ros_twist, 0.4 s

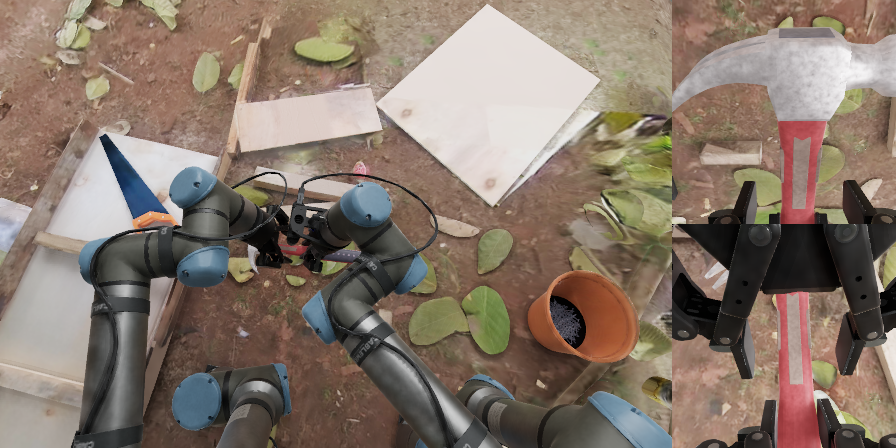R 370 108 315, -4 42 -91, 100 9 0, 29. L 366 148 316, 5 -42 -91, 100 10 1, 59. Camera 124 -15 1135, 37 8 -93, 20 -98 0

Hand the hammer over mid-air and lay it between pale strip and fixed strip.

right_twist: {linear: {x: 0.000, y: 0.000, z: 0.000}, angular: {x: 0.00, y: 0.00, z: 0.00}}
right_gripper: {position: 0.000}
left_twist: {linear: {x: 0.002, y: -0.002, z: -0.007}, angular: {x: 0.00, y: 0.00, z: 0.00}}
left_gripper: {position: 0.059}
